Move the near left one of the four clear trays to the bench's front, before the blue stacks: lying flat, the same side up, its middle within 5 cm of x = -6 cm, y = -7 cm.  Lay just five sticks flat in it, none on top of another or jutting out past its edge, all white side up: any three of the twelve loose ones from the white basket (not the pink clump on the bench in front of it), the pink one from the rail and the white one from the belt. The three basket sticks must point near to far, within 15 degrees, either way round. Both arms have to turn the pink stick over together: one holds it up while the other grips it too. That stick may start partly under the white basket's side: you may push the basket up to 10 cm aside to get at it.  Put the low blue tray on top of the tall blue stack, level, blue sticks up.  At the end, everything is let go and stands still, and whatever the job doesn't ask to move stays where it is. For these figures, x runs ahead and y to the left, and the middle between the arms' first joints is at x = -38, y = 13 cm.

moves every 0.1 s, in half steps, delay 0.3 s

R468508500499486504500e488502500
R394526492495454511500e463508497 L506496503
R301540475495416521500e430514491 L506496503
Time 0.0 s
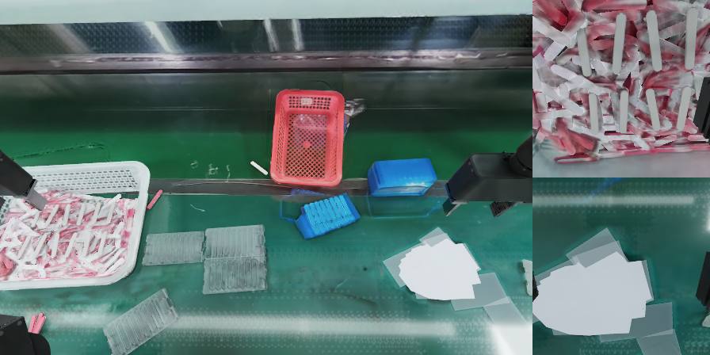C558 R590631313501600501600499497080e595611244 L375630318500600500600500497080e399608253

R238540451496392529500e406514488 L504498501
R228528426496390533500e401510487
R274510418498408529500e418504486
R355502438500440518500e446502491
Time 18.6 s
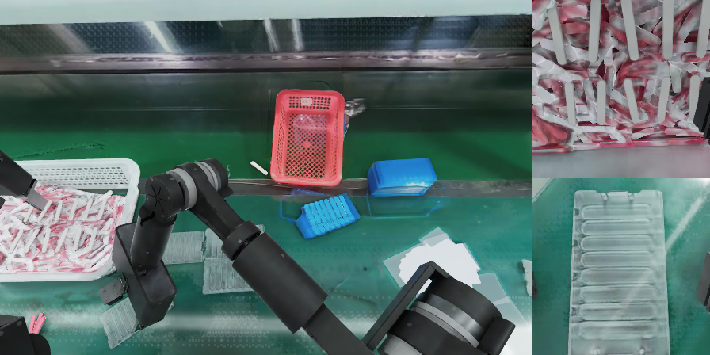C558 R433645274457585470443500582080e534597247 L375630318500600500600500497080e399608253

hold
R496518497e499504496
R489552491e496506488
R488558487e494506487
R494530489e497504492
R498506496
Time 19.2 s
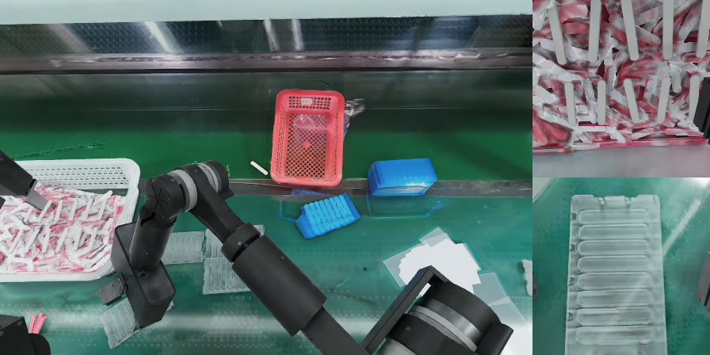C558 R432647274456585470443499582080e533597246 L375630318500600500600500497080e399608253

hold
hold
hold
hold
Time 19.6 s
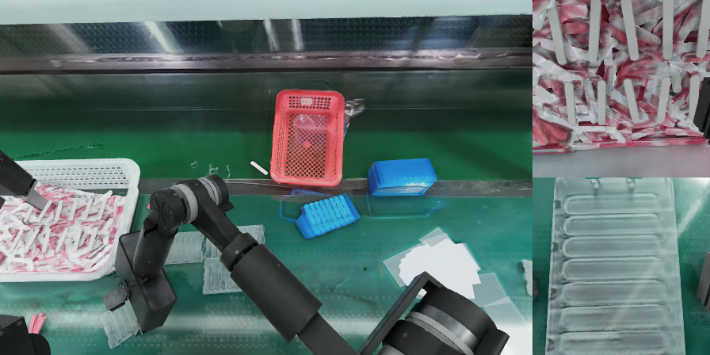C558 R431653273456585470443500582080e532598244 L375630318500600500600500497080e399608253

R500502500e502502498
Re500502498
R500502500e500502498
Re502502500
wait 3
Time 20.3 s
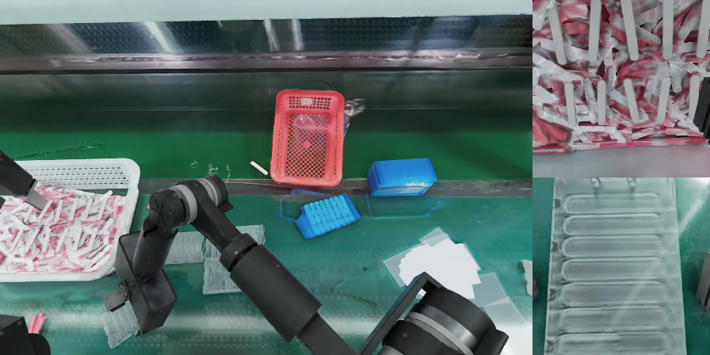C558 R431653273456585470443500582080e532598244 L375630318500600500600500497080e399608253

hold
R500502500500500500460
R500502500500500500460
R500500500500500500460
R500500500500500500460
R500500500500500500460
R498488502
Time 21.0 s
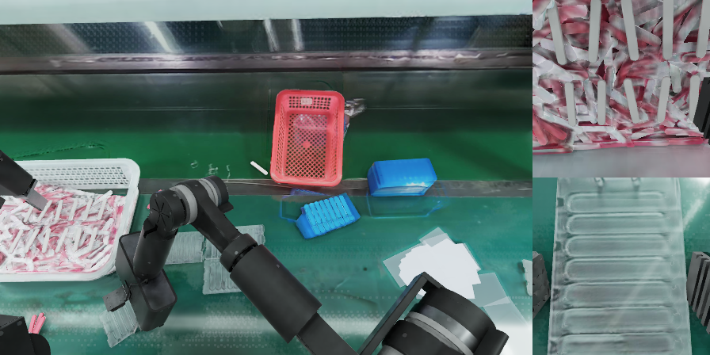C558 R431653273456585470443500582068e532598244 L375630318500600500600500497080e399608253

R498476502
R498474502
R498486502e512494517
Re512496515
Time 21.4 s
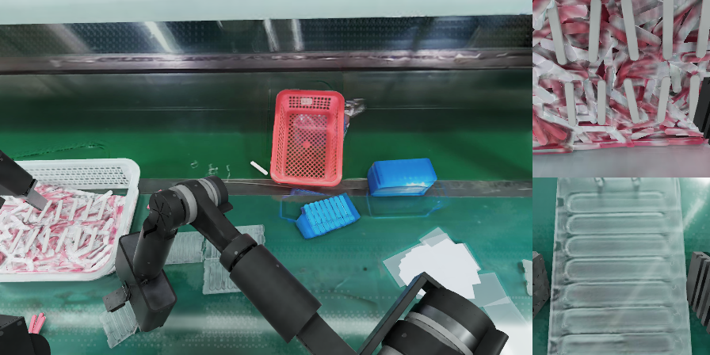C558 R431653272457585469443501582068e532598245 L375630318500600500600500497080e399608253

R502500504
hold
hold
hold
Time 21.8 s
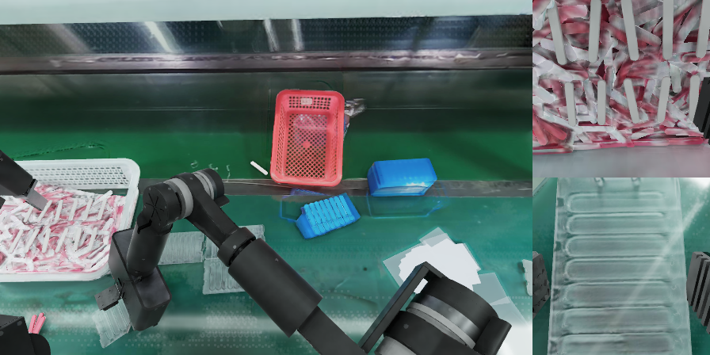C558 R430649272456584469443500582068e533597247 L375630318500600500600500497080e399608253

R519500504498502500490e516508502
R566494512492504497490e552520513
R629488516487506492490e598530526
R681482511484506486490e637534531
R720474498483502480490e663528531
R732468482485496478490e671516524
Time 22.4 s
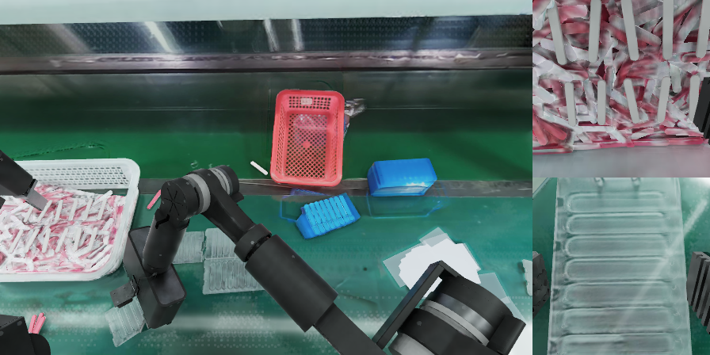C558 R440648273457583466445505583068e541599248 L375630318500600500600500497080e399608253

R720464469489492477490e661504515
R683468466491494479490e632496507
R616482477496496486490e585494501
R548496494e536498499
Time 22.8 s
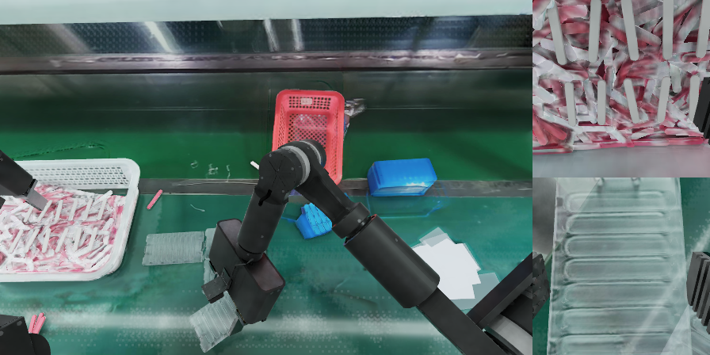C558 R483641269469583454446524580068e570604254 L375630318500600500600500497080e399608253

R512500498
hold
hold
hold
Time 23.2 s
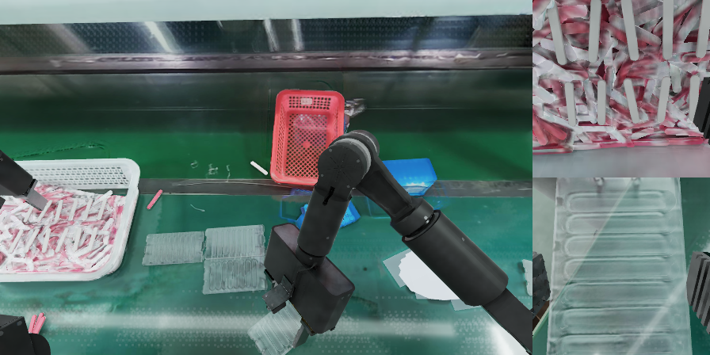C558 R503637265477584451446531578068e587604254 L375630318500600500600500497080e399608253

R502510504503506506490e514510486
R518534514510520517490e555534444
R547558522519536526490e601554396
R576564522527540523490e624552367
R591554516530536514490e616534370
R569534503521522507490e581516409
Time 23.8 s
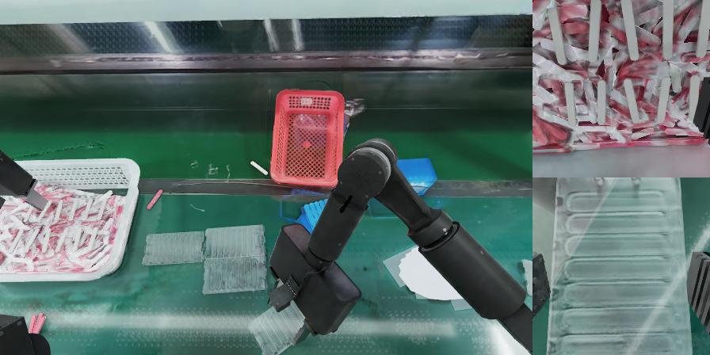C558 R504641268464584459451520585068e594607247 L375630318500600500600500497080e399608253

R536518495506508501490e537504459
R511508494
hold
hold
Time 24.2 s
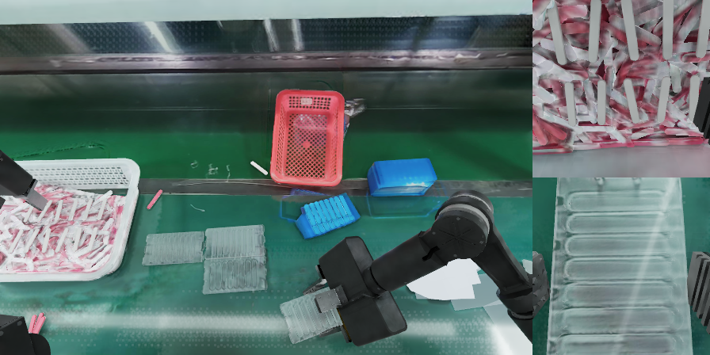C558 R518650271449585483469501595068e613614226 L375630318500600500600500497080e399608253

hold
R500508500e499502496
R498522498e497504490
R496526497e497506490
R498514496e499502494
R500504498
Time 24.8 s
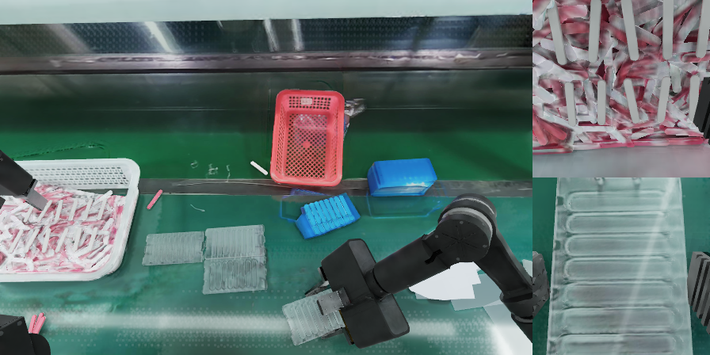C558 R518651271449585484469500595068e614614225 L375630318500600500600500497080e399608253

hold
hold
hold
R500488500500500500514
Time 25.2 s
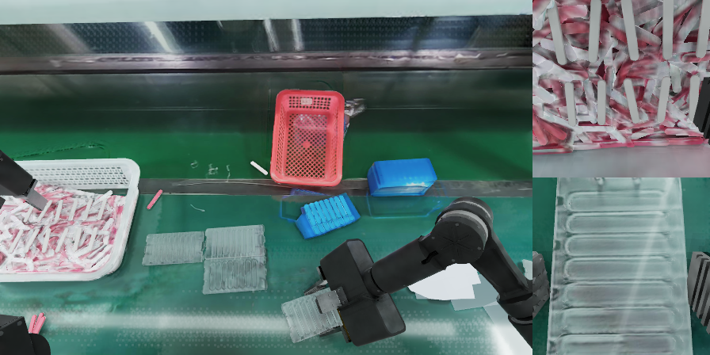C558 R518653272449585484470499595068e613614225 L375630318500600500600500497080e399608253

R500476502500500500514
R501472506500500500509
R501482504
R500494502e511492509
Re511492507
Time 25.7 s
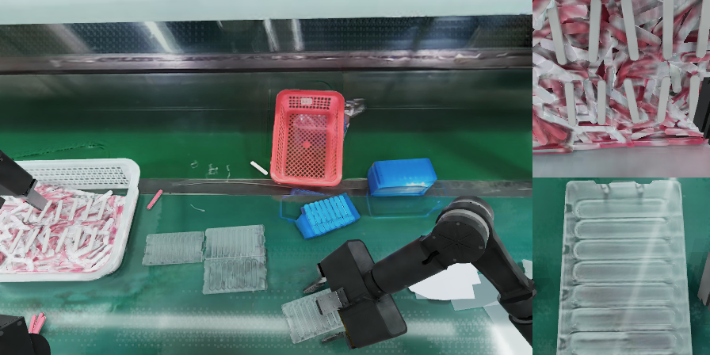C558 R518651271449585483470501595082e613614225 L375630318500600500600500497080e399608253

hold
hold
hold
R560492571513504490500e527478525
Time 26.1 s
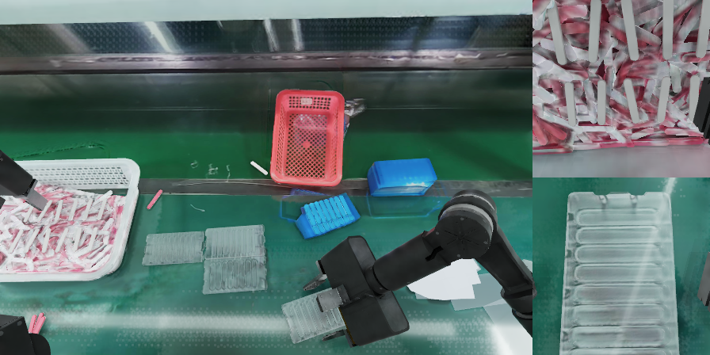C558 R518649272449585484470500595082e615612228 L375630318500600500600500497080e399608253

R698446718541514471500e584422572
R665448680533514476500e570434557
R700396692539518471500e578414556
R646420632527512478500e555436539
R630410614526514485500e550440530
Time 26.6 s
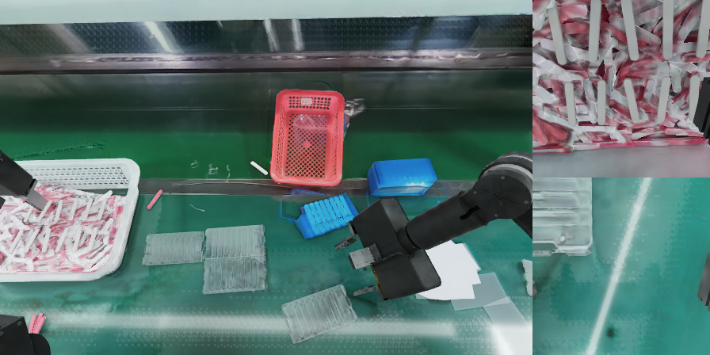C558 R539644295458591500474488596081e623605234 L375630318500600500600500497080e399608253

R569452554513504490500e526468513
R527480521504504498500
hold
hold
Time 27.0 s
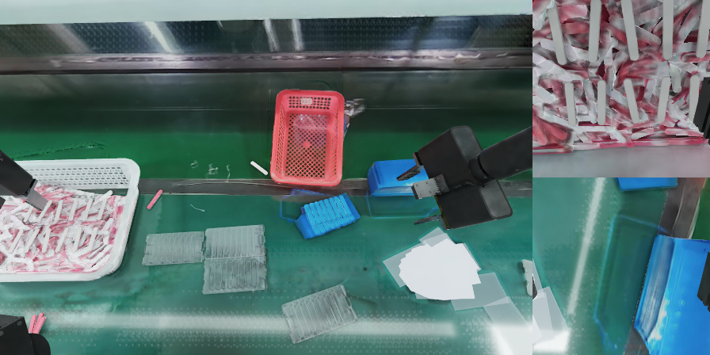C558 R567628321472594520479474594081e633594242 L375630318500600500600500497080e399608253

hold
hold
L502500500500500500460
L500500500500500500460
L500500500500500500460e482506498
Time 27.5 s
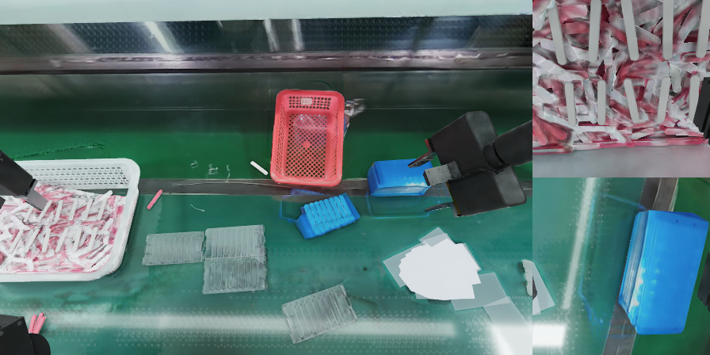C558 R569626323473594522480472594081e635592243 L375630318500600500600500497080e399608253

L500500500500500500473e484506498
L496500501500500502485
L502500500500500500495
hold
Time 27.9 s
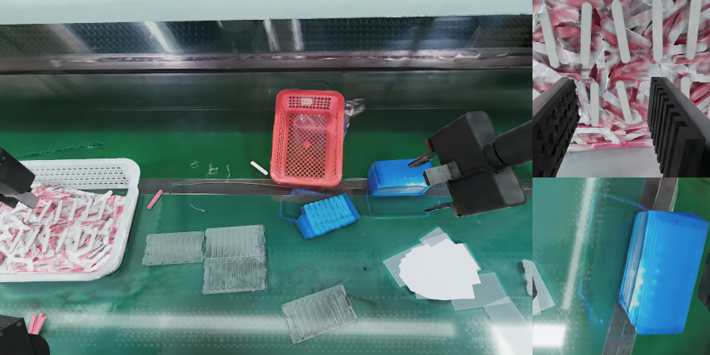C558 R569626323473594522480472594081e635592243 L376629318501600501600499496029e398608253

hold
hold
hold
hold
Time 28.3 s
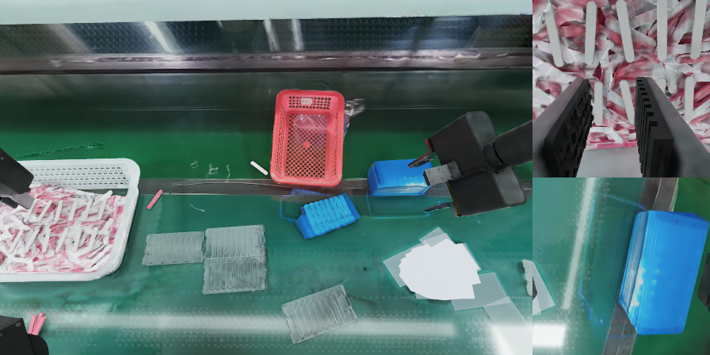C558 R569626323473594522480472594081e635592243 L376629318501600501600499496021e398608253

L510518513500498500500e496504497
L539564535500492502500e486516484
L562602540498488502500e479524475
L555592521494490503500e481520476
L522542501496496502500e491510489
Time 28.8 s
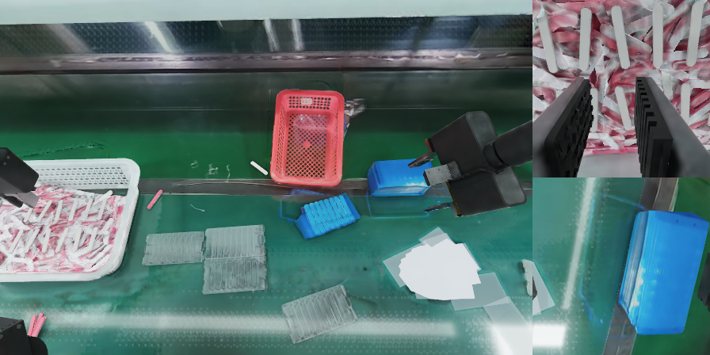C558 R569626323473594522480472594081e635592243 L378632321501600502600499499020e397609252

L504510498
hold
hold
hold
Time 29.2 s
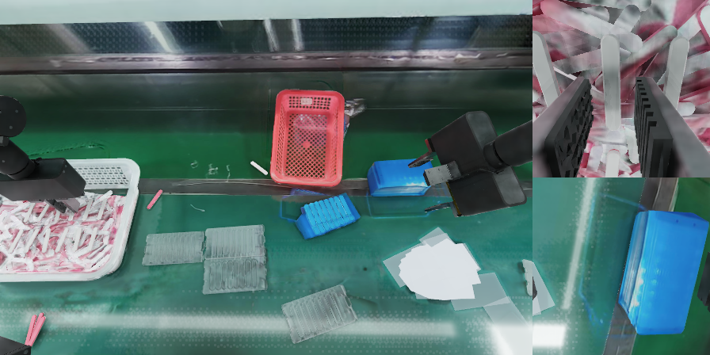C558 R569626323473594522480472594081e635592243 L387647324500600499600500505020e394612248

L498510500e498502498
L496524502500498500500e497504494
L496528501e499504492
L498516498e499502496
L500504498
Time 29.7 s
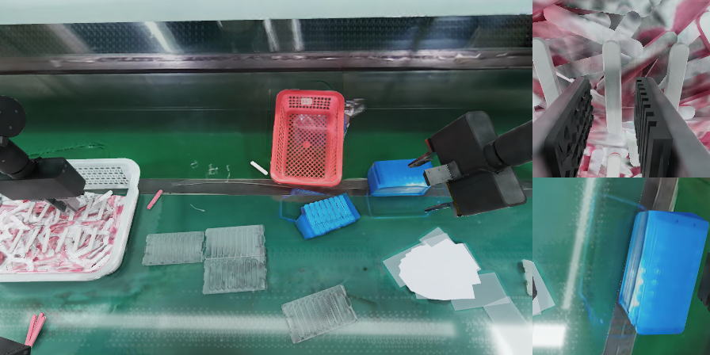C558 R569626323473594522480472594081e635592243 L387647325500600500600500505020e394612248

hold
hold
hold
L500500500500500500480
